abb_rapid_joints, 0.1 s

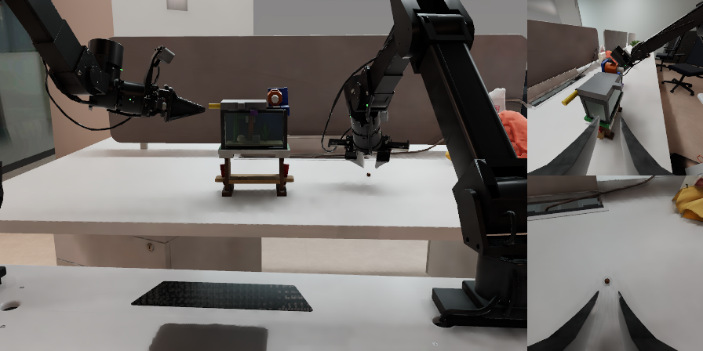R joints 10 135 103 -13 18 19, 608 -246 38, 69 -19 -70, -27 -96 0, 26. L joints -4 100 57 22 59 22, 420 114 181, 38 -91 -18, -92 -38 -2, 29. Camera -474 -85 264, 97 8 -23, 8 -100 0
T_ROB_R: MoveAbsJ [10.0,135.2,103.0,-13.1,17.7,18.5], vmax, fine, tool0;
T_ROB_R: g_MoveTo 25.7;
T_ROB_L: MoveAbsJ [-3.9,100.0,56.7,22.4,59.2,22.0], vmax, fine, tool0;
T_ROB_L: g_MoveTo 29.1;

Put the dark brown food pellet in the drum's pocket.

T_ROB_R: MoveAbsJ [9.9,137.1,104.5,-12.5,16.6,17.5], vmax, fine, tool0;
T_ROB_R: g_MoveTo 27.0;
T_ROB_L: g_MoveTo 29.8;
